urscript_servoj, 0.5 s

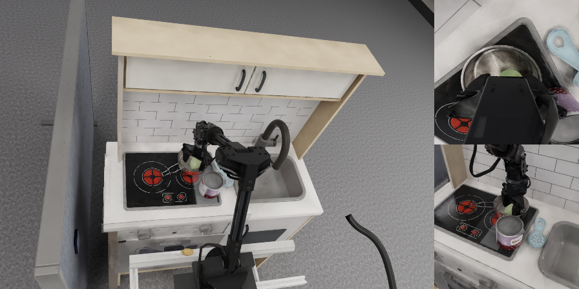R joints 3 26 13 0 51 35, 344 24 23, 0 0 -100, -54 -84 0, 44. Camera -209 240 848, 58 -28 -77, -14 -96 24
servoj([0.0599, 0.4512, 0.2221, 0.0043, 0.8825, 0.6190])
rq_move(37)

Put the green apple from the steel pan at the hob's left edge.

servoj([0.0629, 0.4579, 0.2203, 0.0043, 0.8736, 0.6299])
rq_move(162)
